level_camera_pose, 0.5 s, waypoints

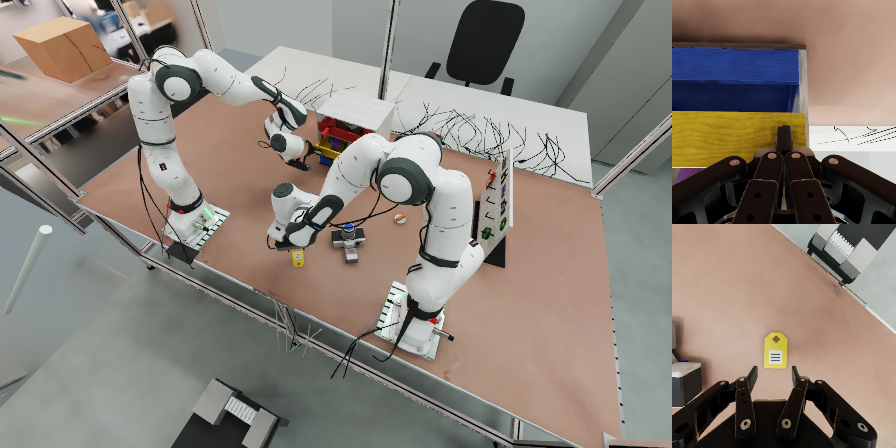R -164 1010 615, 0 100 0, -99 0 -17, 59. L -95 923 1126, 36 65 67, -89 1 46, 0. Camera 1069, 0 81 59, 100 0 0
R459752404500600500401500483059 L476731532536565567411501546000

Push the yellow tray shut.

L483732540536565567412500548000
